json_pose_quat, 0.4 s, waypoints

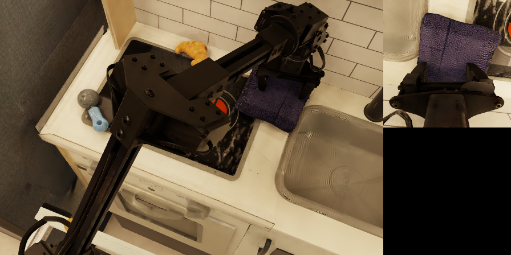R 400 -150 28, 4 1 -100, -17 99 0, 56. Camera 19 -153 565, 41 18 -89, 40 -92 0
{"arm": {"position": [0.400, -0.150, 0.028], "rotation": [0.021, -0.083, 0.996, 0.001], "gripper": 0.056}}

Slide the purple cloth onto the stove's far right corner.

{"arm": {"position": [0.397, -0.155, 0.025], "rotation": [0.011, -0.080, 0.997, 0.005]}}
